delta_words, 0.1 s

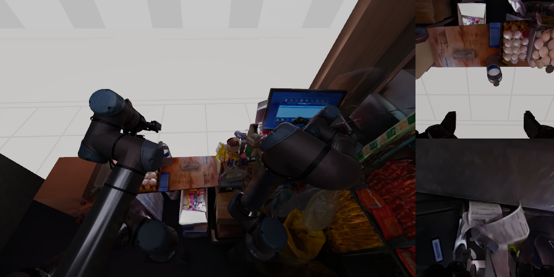R 576 800 650, -1 97 24, -100 0 -5, 52. L -264 547 493, 1 88 48, -100 2 -2, 87. Camera 1161, 1 77 64, 100 -1 0

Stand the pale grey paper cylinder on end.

R left 2 up 26 near 2 tipaway 0 L open 1
